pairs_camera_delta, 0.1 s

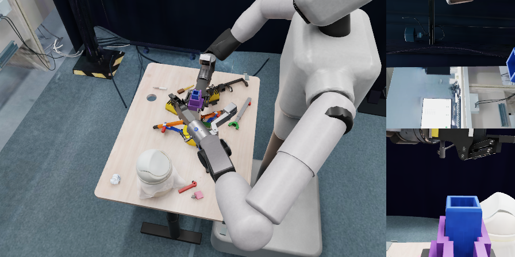R 9 -88 1191, -23 78 -59, -97 -18 14, 53. L -69 -102 1051, -52 -67 52, 7 58 81, 17. Camera 1121, 0 -60 -80

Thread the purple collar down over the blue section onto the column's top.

R: position x=-1 y=+3 z=+4 rotation rx=-0.1 ry=-0.1 rz=+0.2 grip=-11 | L: position x=+0 y=+0 z=+0 rotation rx=+0.0 ry=+0.1 rz=-0.1 grip=+1
